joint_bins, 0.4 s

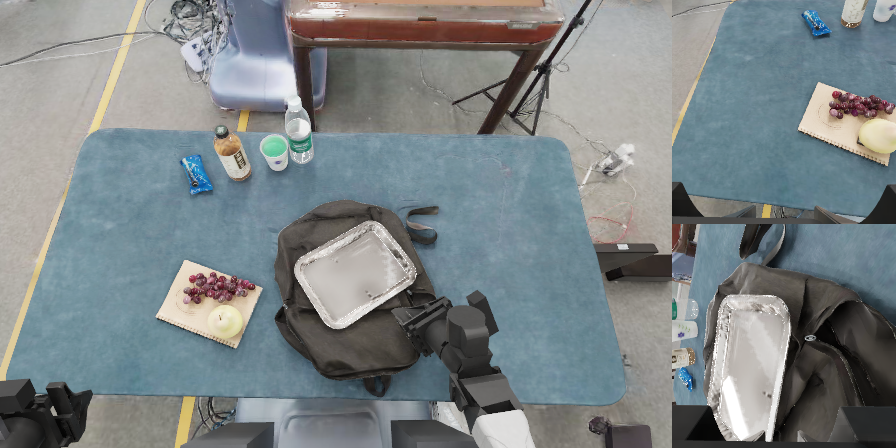R joints 7 70 39 -16 -10 68, 311 -142 112, 66 25 -71, -57 -44 -69, 27. L joints 61 63 72 -67 36 49, 174 417 237, 72 9 -69, 6 -100 -7, 50. Camera 206 -7 878, 38 -1 -92, -2 -100 0

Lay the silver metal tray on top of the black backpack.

95 103 136 89 104 104 92 128 128 128 128 128 128 172
